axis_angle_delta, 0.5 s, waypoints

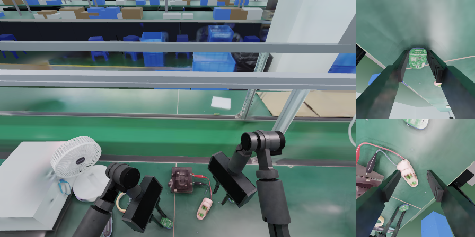R 434 -156 98, -2 10 -100, -86 -50 -3, 41. L 381 62 16, -14 -41 -90, 94 -34 1, 28. Base. Camera 144 0 742, 76 0 -65, 0 -100 0

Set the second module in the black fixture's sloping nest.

right position: -0.7 1.0 0.4; rotation: 0.07 0.08 -0.99 9.2; gripper: 4.1
left position: 0.0 0.0 0.0; rotation: -0.70 -0.05 -0.71 0.1; gripper: 1.9
base: 0.0 0.0 0.0
